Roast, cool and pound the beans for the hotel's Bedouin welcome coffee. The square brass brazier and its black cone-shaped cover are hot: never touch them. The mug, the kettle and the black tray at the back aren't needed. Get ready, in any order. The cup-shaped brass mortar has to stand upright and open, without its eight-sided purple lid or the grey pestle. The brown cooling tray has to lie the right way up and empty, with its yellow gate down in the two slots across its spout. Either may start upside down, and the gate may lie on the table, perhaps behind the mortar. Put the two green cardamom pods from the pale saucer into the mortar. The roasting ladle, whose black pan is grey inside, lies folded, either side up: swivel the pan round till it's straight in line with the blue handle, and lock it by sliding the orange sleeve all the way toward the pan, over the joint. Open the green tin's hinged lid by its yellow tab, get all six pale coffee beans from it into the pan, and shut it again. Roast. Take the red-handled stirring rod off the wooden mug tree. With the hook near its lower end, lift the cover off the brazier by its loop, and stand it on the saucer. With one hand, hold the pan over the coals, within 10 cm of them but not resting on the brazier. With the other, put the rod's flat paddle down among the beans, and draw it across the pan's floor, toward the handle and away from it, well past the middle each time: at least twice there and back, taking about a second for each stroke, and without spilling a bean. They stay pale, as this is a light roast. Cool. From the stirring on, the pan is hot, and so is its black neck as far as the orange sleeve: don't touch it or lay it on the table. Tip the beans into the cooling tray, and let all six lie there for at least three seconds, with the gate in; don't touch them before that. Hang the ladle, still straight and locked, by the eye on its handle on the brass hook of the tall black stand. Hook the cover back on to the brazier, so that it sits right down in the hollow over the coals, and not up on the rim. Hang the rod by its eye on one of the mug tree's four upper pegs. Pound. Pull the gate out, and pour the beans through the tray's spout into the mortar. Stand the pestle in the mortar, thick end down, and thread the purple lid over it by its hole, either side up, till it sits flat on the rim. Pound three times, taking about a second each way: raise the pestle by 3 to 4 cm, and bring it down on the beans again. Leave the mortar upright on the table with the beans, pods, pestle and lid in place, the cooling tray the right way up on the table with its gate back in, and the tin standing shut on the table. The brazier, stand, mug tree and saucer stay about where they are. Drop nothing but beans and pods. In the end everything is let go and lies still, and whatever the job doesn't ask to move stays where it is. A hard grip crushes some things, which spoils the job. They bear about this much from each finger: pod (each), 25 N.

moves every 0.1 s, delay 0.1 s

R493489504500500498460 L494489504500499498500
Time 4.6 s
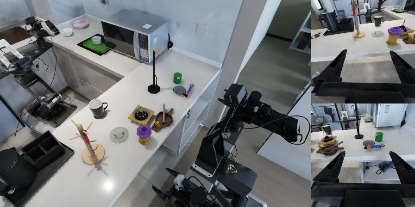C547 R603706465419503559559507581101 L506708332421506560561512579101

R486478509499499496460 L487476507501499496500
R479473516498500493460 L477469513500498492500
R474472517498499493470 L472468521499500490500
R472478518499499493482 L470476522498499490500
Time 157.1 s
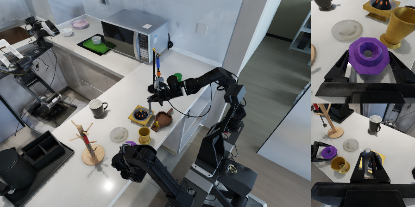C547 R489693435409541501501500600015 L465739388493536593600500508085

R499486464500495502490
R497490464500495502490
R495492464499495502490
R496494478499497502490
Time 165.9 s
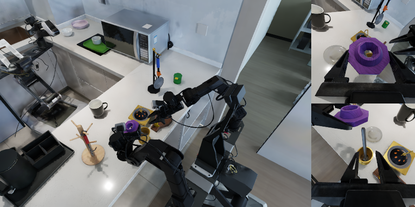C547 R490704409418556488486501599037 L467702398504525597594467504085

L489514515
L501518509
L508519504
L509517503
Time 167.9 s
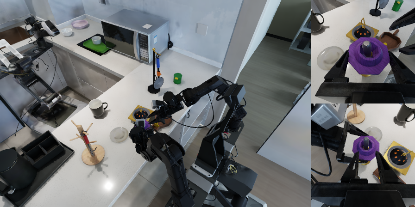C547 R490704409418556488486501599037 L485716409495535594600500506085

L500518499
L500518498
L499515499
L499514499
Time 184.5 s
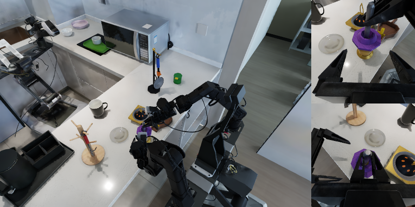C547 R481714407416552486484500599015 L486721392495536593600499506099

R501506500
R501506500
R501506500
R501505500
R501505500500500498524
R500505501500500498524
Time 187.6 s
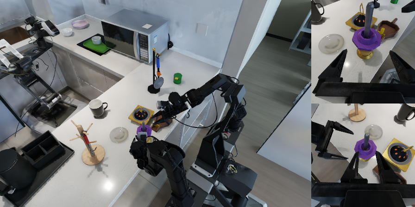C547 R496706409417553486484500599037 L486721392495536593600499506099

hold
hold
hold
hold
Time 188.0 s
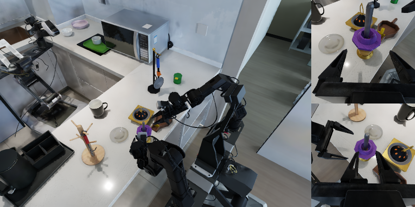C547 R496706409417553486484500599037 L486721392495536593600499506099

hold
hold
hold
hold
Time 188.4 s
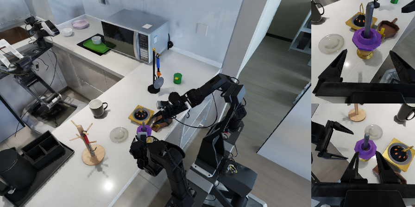C547 R496706409417554486484500599037 L486721392495536593600499506099

done
